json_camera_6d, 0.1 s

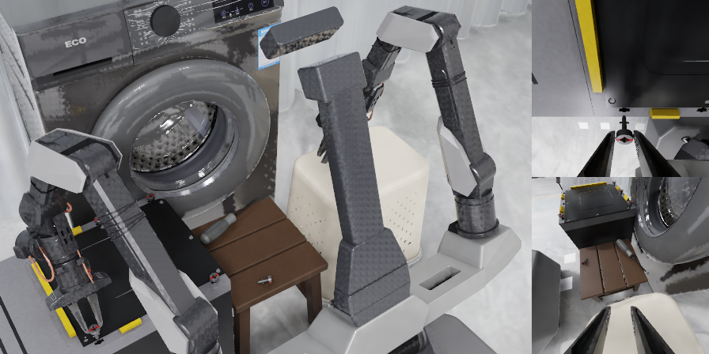R 139 -50 1543, -45 74 50, -27 -65 71, 19. L -329 281 1219, 26 91 31, 83 -38 42, 17. Camera 1467, 0 -74 -67
{"right": {"position": [0.139, -0.050, 1.543], "rotation": [-0.850, -0.182, -0.494, -0.275, -0.646, 0.712], "gripper": 0.019}, "left": {"position": [-0.329, 0.281, 1.219], "rotation": [-0.499, -0.148, 0.854, 0.826, -0.380, 0.417], "gripper": 0.017}}

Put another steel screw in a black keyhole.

{"right": {"position": [0.139, -0.050, 1.543], "rotation": [-0.850, -0.183, -0.495, -0.276, -0.645, 0.712], "gripper": 0.019}, "left": {"position": [-0.327, 0.282, 1.219], "rotation": [-0.498, -0.147, 0.855, 0.825, -0.383, 0.415], "gripper": 0.000}}
